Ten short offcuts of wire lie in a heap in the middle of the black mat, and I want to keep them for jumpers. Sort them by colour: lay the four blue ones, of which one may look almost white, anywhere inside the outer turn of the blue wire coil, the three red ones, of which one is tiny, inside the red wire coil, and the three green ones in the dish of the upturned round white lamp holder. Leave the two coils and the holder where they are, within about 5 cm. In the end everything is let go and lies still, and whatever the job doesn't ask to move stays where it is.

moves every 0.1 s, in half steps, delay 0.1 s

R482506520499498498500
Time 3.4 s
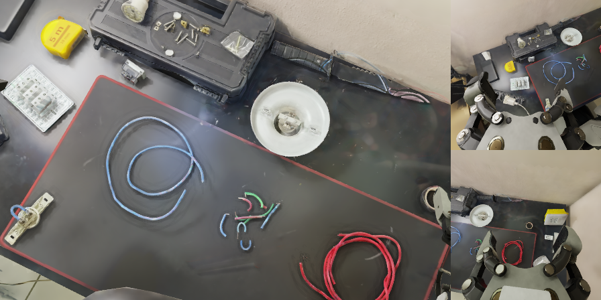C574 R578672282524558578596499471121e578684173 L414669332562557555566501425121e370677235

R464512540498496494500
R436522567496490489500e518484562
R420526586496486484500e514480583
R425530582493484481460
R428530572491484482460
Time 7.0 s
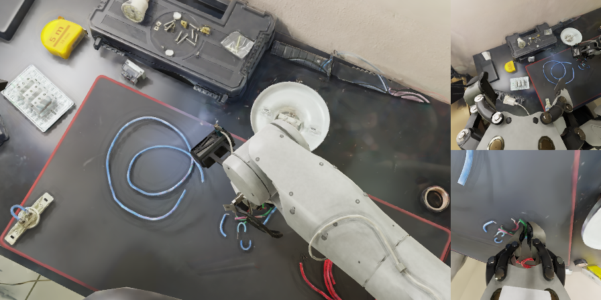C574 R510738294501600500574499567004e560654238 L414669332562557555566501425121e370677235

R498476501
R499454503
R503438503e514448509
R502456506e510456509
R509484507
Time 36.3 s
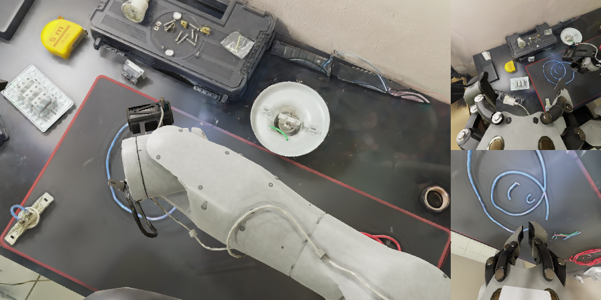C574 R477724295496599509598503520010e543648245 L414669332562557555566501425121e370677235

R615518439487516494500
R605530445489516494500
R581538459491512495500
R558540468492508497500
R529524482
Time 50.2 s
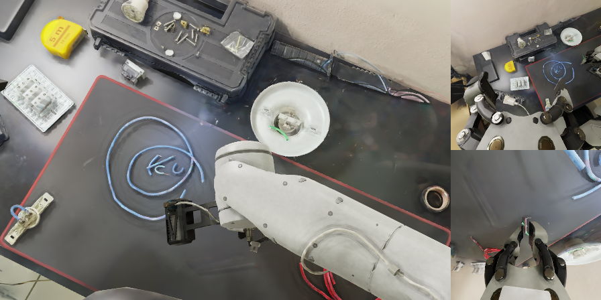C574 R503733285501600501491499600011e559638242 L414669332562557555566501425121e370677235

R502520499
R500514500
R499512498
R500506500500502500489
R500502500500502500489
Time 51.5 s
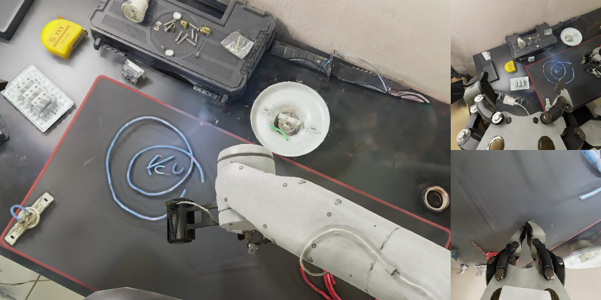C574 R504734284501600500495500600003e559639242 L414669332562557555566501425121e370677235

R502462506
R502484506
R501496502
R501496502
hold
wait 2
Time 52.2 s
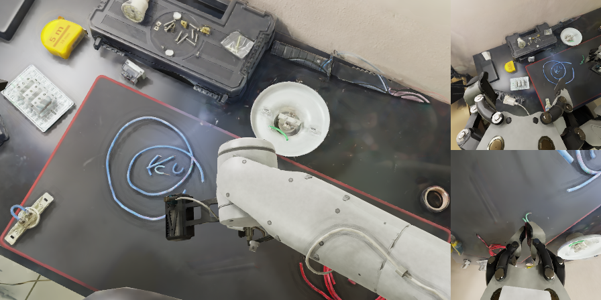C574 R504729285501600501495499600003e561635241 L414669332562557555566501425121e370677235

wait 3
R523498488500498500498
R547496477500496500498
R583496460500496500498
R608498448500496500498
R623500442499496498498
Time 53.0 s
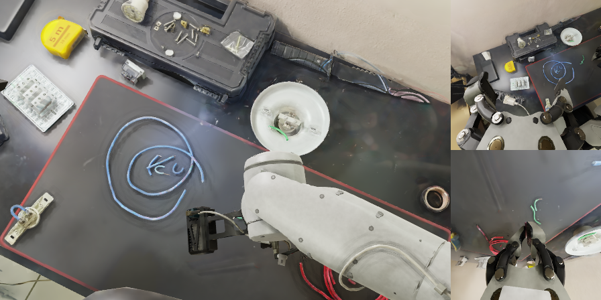C574 R512727281500600501491499600003e569633237 L414669332562557555566501425121e370677235

R624500439499496498498e595502408
R620500439e585506401
R612504440499500503498
R592520450
R573532462498500501498
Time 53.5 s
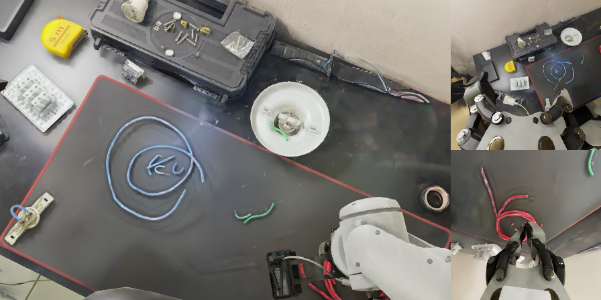C574 R544728266501600502486498599003e591632215 L414669332562557555566501425121e370677235

R539544474
R517550483
R504534490498502501514e494498511
R500516494498502501509e493484516
R503502501499500498505
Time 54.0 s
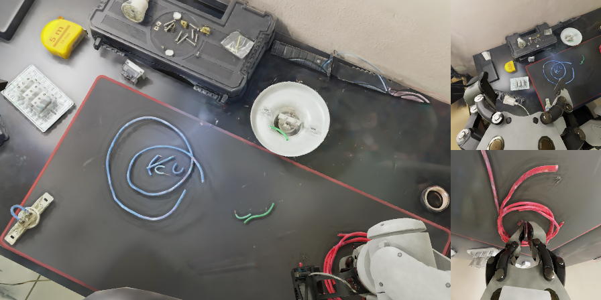C574 R551736261500600501486499599008e595635208 L414669332562557555566501425121e370677235

hold
hold
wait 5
R493476505
R488450507500498500500
R456450530502494499500
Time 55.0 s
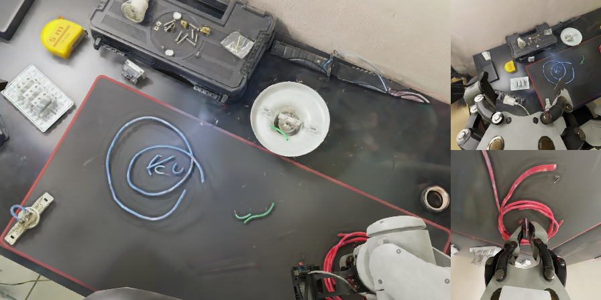C574 R551733261500600500487500599011e593632211 L414669332562557555566501425121e370677235

R429464548502494499500
R395482566503492501500
R377494580502490499500
R371508576500490500500e401514602
R373518570501490502500
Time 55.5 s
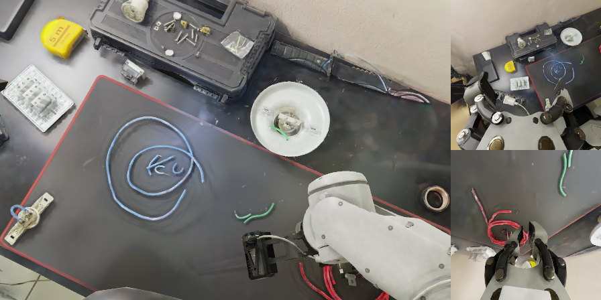C574 R530727276501600501482500598011e581630227 L414669332562557555566501425121e370677235

R402524552500492500500
R426526536498494501500
R461518516
R484506502
R495502498
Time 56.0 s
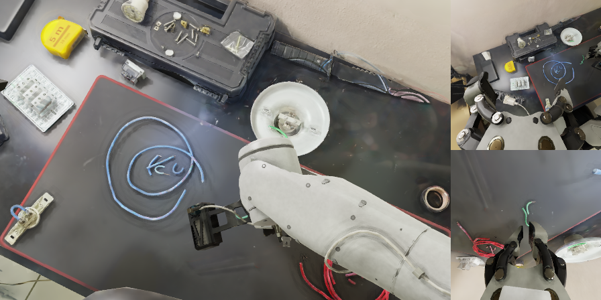C574 R512732286501600501478499598011e564635240 L414669332562557555566501425121e370677235

hold
R497500497
R497500497
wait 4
R500512500
R500524500
R500528500
R499526498
R502518499
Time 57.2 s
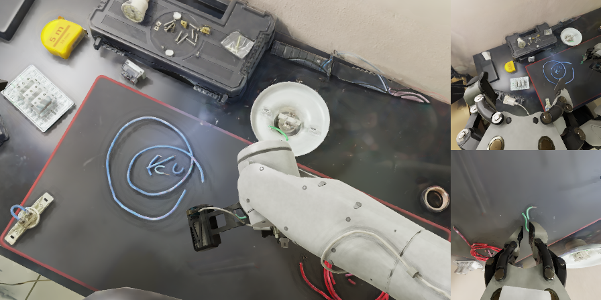C574 R511736286500600500478500597011e563637240 L414669332562557555566501425121e370677235

R502512499e493492505
R501506502502500499489e493488505
R503502503502500499489
R505502502
R505500502
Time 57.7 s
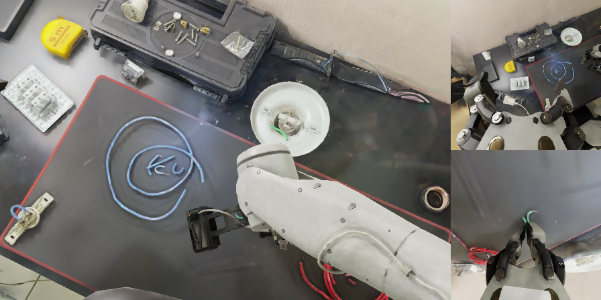C574 R511738286500600501478499597003e562637241 L414669332562557555566501425121e370677235

R505500502
R505500502
R504488500
R503476501
R499454503
R498438505
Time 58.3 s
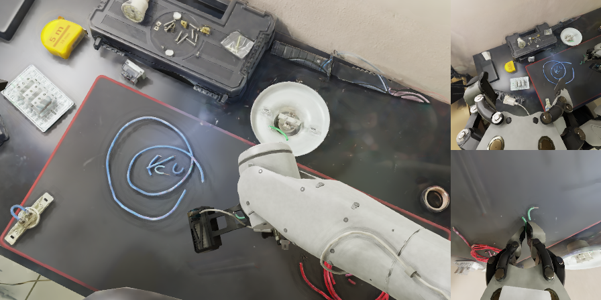C574 R512735285500600500478500598003e563635241 L414669332562557555566501425121e370677235

R499456507
R500482504
hold
hold
hold
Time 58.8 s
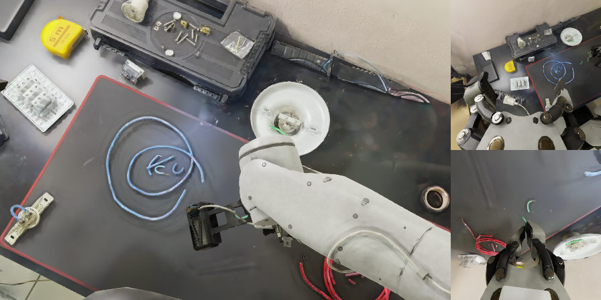C574 R512729286500600501478499598003e564631240 L414669332562557555566501425121e370677235

hold
R510486524502510499498
R521476548504520499498
R535472583506530500498
R540476600507534501498
R544488605507532501498
R542500599505528502498
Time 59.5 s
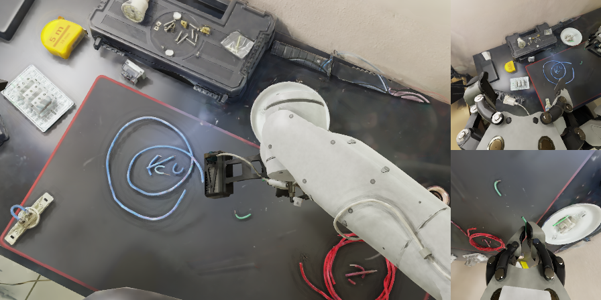C574 R520723303501600504500496600003e561630242 L414669332562557555566501425121e370677235

R528518571503518501498
R514528546500508500498
R500524517498500501514
R497514503500500500508
R497508497500500500505
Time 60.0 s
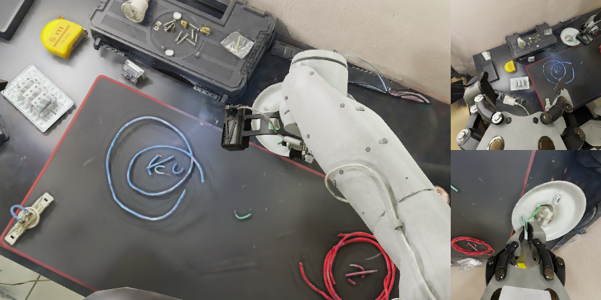C574 R525726317501600506511494599008e552636245 L414669332562557555566501425121e370677235

R497506497
R499504498
R499504498
R499504498
hold
hold
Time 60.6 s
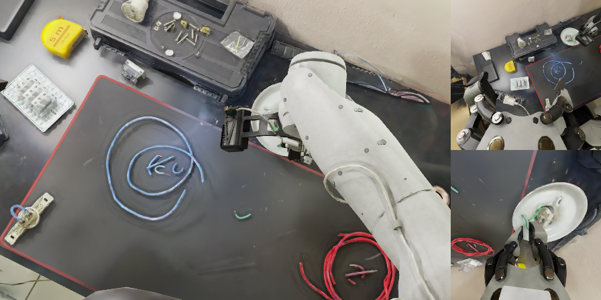C574 R525727316501600506511494599011e552636245 L414669332562557555566501425121e370677235

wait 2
R490488487500496500500
R483474473498492501500
R468476446497480499500
R456484429499470498500
R450498419497462499500
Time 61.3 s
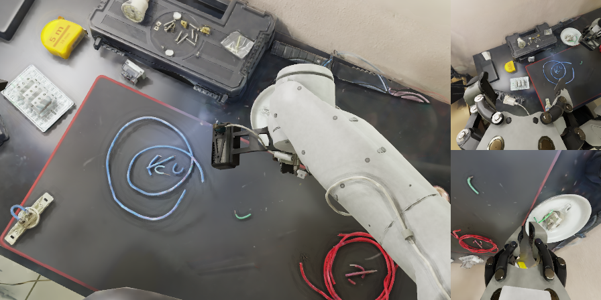C574 R520724308501600505501495600011e556633244 L414669332562557555566501425121e370677235

R456506423496460500500
R459520426496460500500
R462530431496460500500
R469534444496470500500
R476534456496478500500e489502504
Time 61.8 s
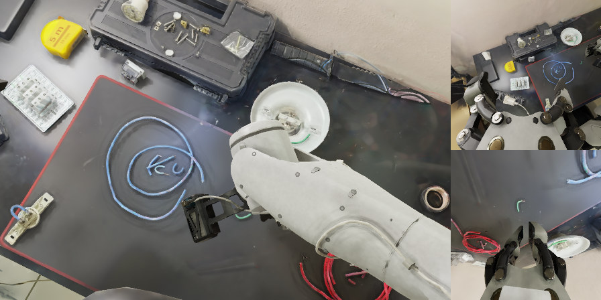C574 R510727292500600503468498595011e561631242 L414669332562557555566501425121e370677235

R487520477497488499500e489494504
R498504494
R501496504
R503496503
R503498503
R503498501
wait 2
R501510502
R501524502
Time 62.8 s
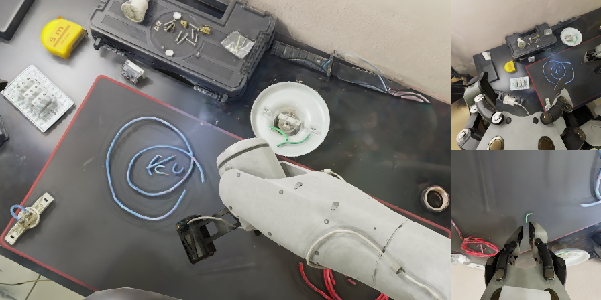C574 R507732286501600501459499591011e559632243 L414669332562557555566501425121e370677235

R497528499
R496526495e485498506
R497518497e483488507
R503510501
R499504503500500500489
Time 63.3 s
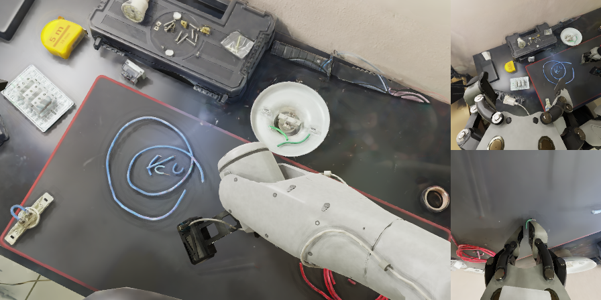C574 R507737286501600501459500591011e557633244 L414669332562557555566501425121e370677235

R498502501501500502489
hold
R497502497e494494502
R497502497e493494503
hold
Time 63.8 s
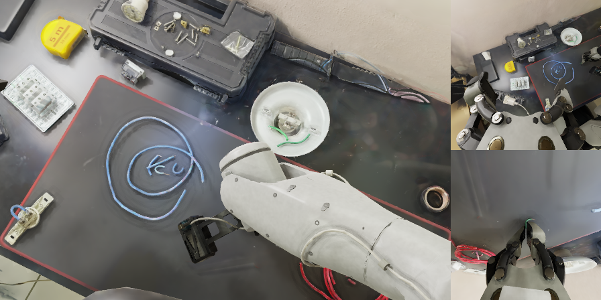C574 R507738287500600501460499591002e557632244 L414669332562557555566501425121e370677235

R499490496
R499478498
R501454504
R500436504e499442498
R500456506e496456500
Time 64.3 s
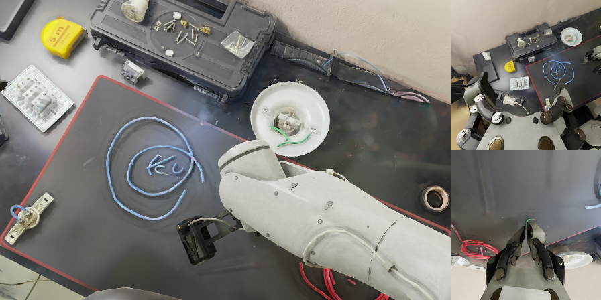C574 R506732286500600500460500591002e557629243 L414669332562557555566501425121e370677235

R505484507
hold
hold
hold
hold
hold
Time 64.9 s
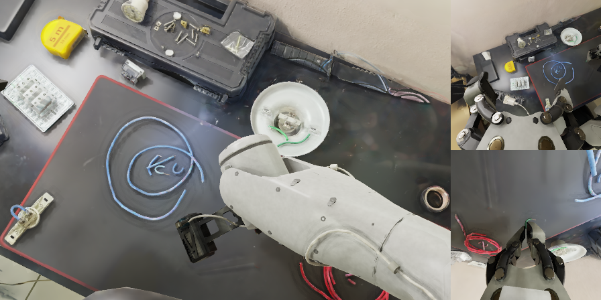C574 R507728286500600501459499591002e557624243 L414669332562557555566501425121e370677235

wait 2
R516488524502496499499
R532476548504490499499
R557472583508488499499
R571476603511486500499e498498501
R578490604509488501499e476492510
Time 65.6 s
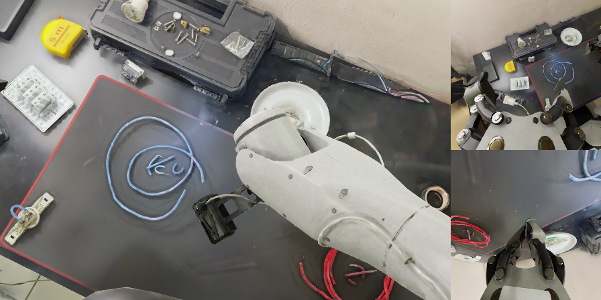C574 R514724298500600505451496587002e557624243 L414669332562557555566501425121e370677235

R582496603507488497499
R561510577505494496499
R536528546
R511526517500500500514e466510512
R504514505500500500511e474492506
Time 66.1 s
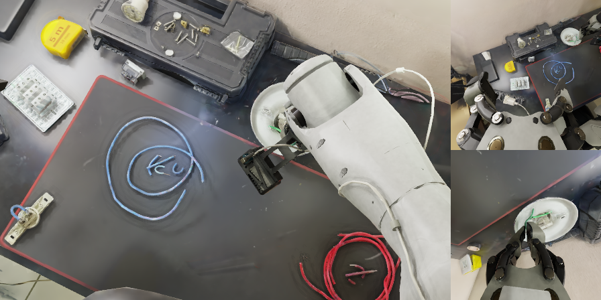C574 R528726317499600509445492583003e551627246 L414669332562557555566501425121e370677235

R507502501500498496507
R503498503
hold
hold
hold
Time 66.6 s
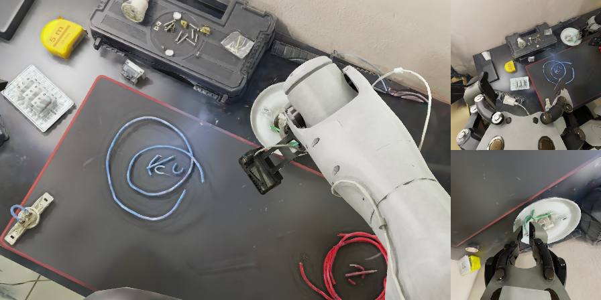C574 R529727317500600510444492583012e548625246 L414669332562557555566501425121e370677235

R498482494
R496464489
R484446472
R476440456e508418482
R468440442500500500538e497406477
R475442439500498496538
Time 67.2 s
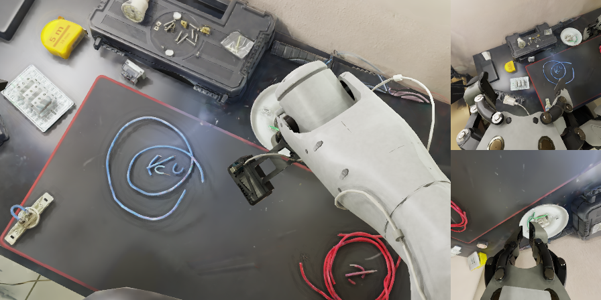C574 R524717310499600509445492583018e551614244 L414669332562557555566501425121e370677235

R475456450499498498525
R481466464500498500507
R491482484e485466489
R497492497e483480496
R504498500
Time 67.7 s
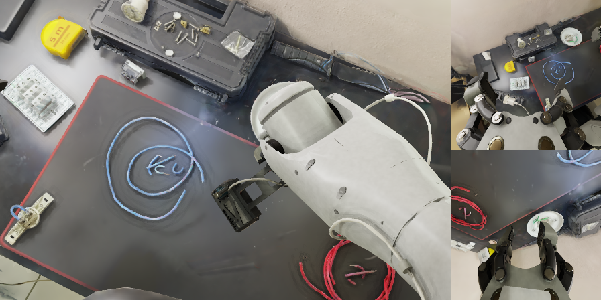C574 R519708301500600509444492583049e550601239 L414669332562557555566501425121e370677235

hold
hold
hold
hold
hold
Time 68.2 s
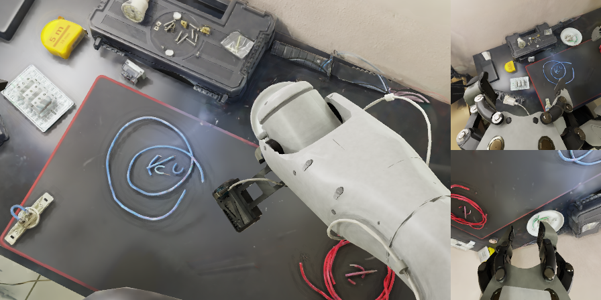C574 R519708301500600509444493583049e549600239 L414669332562557555566501425121e370677235

hold
hold
hold
hold
hold
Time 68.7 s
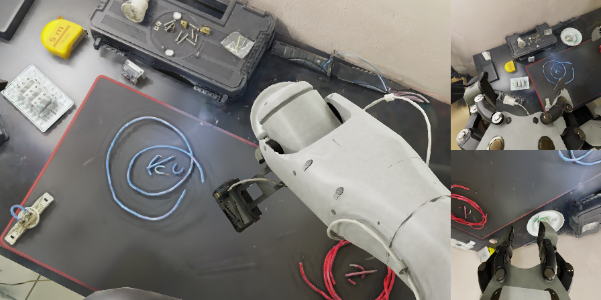C574 R519708301500600509444493583049e549600239 L414669332562557555566501425121e370677235

hold
hold
hold
hold
hold
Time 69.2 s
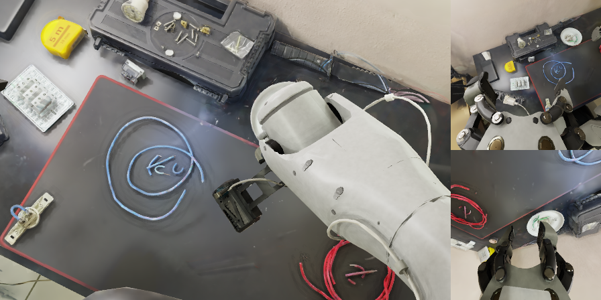C574 R519708301500600509444493583049e549600239 L414669332562557555566501425121e370677235

done
